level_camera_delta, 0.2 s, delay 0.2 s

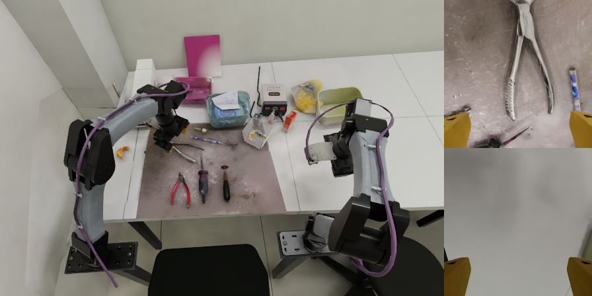R 333 730 420, 7 97 24, -12 -23 97, 72. L -179 799 540, 6 99 8, 50 -10 86, 72. Camera 891, -1 85 53, 100 2 0

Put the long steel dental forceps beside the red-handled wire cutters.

R500500500500500500501 L502512520504486499499
